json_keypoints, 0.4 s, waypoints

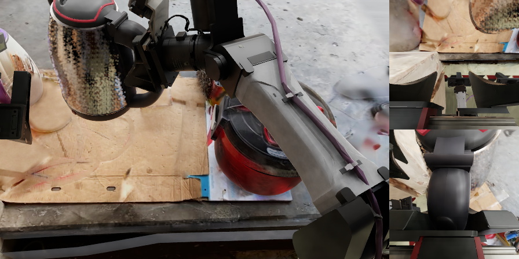R 396 71 327, 30 89 -35, 94 -35 -8, 36. L 268 278 310, 45 2 -89, 0 -100 -2, 87. Camera -3 2 710, 58 -9 -81, -5 -100 7
{"right": {"points": [360.3, -35.5, 368.9, 370.3, 80.8, 329.6, 422.3, 61.6, 325.3]}, "left": {"points": [214.0, 275.4, 417.2, 268.4, 224.0, 309.2, 268.3, 331.0, 311.3]}}

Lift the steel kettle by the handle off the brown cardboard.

{"right": {"points": [307.4, -148.9, 496.2, 374.8, -56.2, 459.3, 389.8, -69.4, 459.0]}, "left": {"points": [214.0, 275.4, 417.3, 268.4, 224.1, 309.3, 268.4, 331.0, 311.4]}}
